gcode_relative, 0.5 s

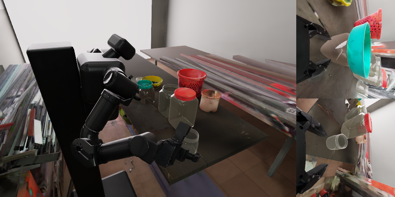R 265 -436 139, 75 31 -58, 38 -92 -1, 103. L 344 321 26, 64 -58 -50, -67 -74 1, 81. Camera -174 -873 762, 38 78 -50, 90 -43 1

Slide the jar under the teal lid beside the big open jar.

T2 G91 G1 X4.7 Y-5.1 Z-0.3 A0.3 B-0.2 C0.7 S79.9
